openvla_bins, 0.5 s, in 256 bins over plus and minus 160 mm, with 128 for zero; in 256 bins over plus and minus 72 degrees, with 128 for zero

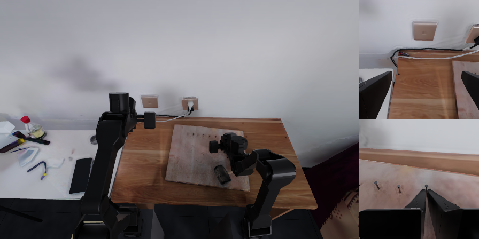R 232 100 959, -10 -43 90, 99 -8 7, 2. L -180 -9 732, 2 -17 99, 100 1 -1, 86. Camera 838, 0 -63 -77

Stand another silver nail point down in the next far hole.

128 128 129 128 127 128 0 128 128 128 128 128 128 255
